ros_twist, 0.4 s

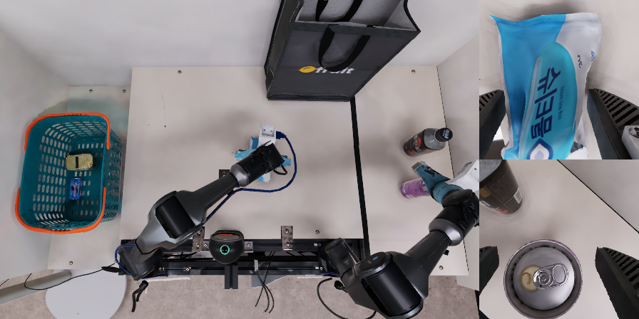R 203 -557 274, 33 -37 -87, -74 -68 1, 93. L 295 -66 175, 19 0 -98, -15 -99 -3, 77. Camera 103 1 1095, 21 0 -98, -1 -100 0

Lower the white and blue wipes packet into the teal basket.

right_twist: {linear: {x: -0.001, y: 0.002, z: 0.004}, angular: {x: 0.00, y: 0.00, z: 0.00}}
right_gripper: {position: 0.094}
left_twist: {linear: {x: 0.002, y: 0.004, z: 0.054}, angular: {x: -0.07, y: -0.06, z: -0.01}}
left_gripper: {position: 0.036}
